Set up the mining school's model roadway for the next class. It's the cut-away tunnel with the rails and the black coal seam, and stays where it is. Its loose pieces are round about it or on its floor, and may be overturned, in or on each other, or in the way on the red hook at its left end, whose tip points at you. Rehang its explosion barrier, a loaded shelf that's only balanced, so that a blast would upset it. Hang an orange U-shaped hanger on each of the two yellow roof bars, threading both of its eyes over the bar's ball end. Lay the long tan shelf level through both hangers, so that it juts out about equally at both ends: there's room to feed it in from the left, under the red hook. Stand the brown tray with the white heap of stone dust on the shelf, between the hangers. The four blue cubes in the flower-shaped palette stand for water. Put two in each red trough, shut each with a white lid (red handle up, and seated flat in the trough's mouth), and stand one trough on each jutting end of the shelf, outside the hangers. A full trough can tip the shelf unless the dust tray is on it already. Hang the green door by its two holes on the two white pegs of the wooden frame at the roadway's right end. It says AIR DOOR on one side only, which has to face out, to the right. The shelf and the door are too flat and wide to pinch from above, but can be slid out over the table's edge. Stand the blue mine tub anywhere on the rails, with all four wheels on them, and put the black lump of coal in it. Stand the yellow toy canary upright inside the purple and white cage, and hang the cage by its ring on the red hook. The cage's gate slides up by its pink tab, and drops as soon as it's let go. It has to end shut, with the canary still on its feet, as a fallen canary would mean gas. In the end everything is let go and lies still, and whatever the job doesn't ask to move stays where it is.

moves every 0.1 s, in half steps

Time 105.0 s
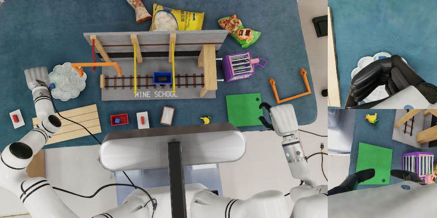C582 R590744282458585530482459590029e625667219 L376767314500600500468500595026e403668239

L498504496
L498504498
hold
L500504498
hold
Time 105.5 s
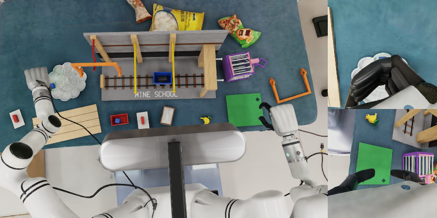C582 R590744282458585530482459590029e625667219 L376767314500600500468500595026e403669239

hold
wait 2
L500520500
L500534500
L504538496
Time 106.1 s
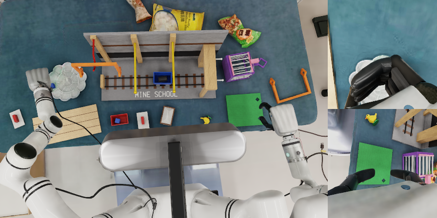C582 R590744282458585530482459590029e625667219 L375771314500600500468500595026e404673238

L504532498
L502526498
L502520498
L502510500
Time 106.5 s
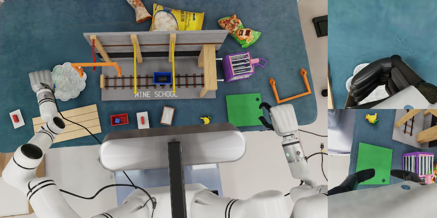C582 R590744282458585530482459590029e625667219 L376776314500600500468500595026e406678238

hold
L500500500500500500471
L500498500500500500471
L500498500500500500485
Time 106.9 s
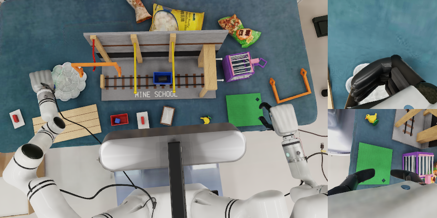C582 R590744282458585530482459590029e625667219 L376776314500600500468500595019e406678238

L500498502500500500485
L500498502500500500485
L500486500
L500472500
L497474506
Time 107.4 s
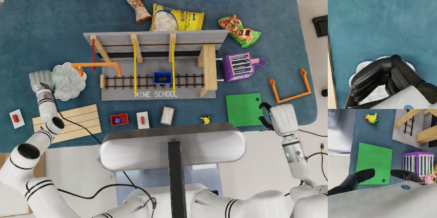C582 R590744282458585530482459590029e625667219 L376774313501600499468501595019e405675238

L495484508
L500496502
hold
L498498502
